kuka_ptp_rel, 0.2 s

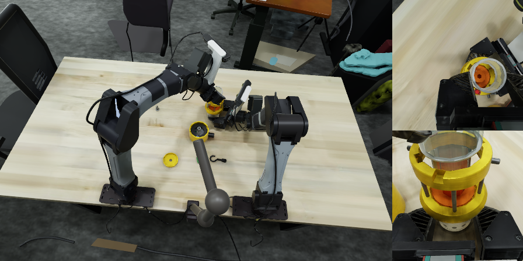R joints 4 121 49 32 -58 -36, 409 -54 26, 34 88 -34, 93 -36 0, 56. L joints -32 104 88 -33 13 16, 408 -54 170, 42 -52 -75, -79 -61 -2, 52. Camera -170 -8 846, 50 3 -87, 9 -100 2

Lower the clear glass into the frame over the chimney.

R: GRIP(14.9)
L: PTP_REL {A1 -0.05, A2 0.09, A3 -0.12, A4 0.17, A5 -0.03, A6 -0.09}
L: GRIP(45.9)
